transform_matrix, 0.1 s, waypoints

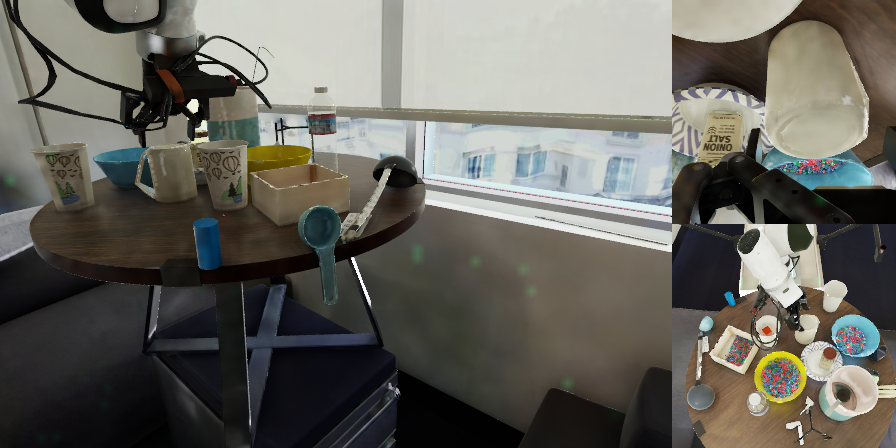R 499 98 112, 13 45 -88, -96 27 0, 87. Camera 55 -603 234, 76 54 -36, 57 -82 -3
matrix: -0.238 -0.963 0.126 0.499 -0.851 0.269 0.451 0.098 -0.469 0.000 -0.883 0.112; gripper: 0.087

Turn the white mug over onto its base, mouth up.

matrix: -0.280 -0.948 0.150 0.501 -0.838 0.318 0.443 0.102 -0.468 -0.002 -0.884 0.092; gripper: 0.088
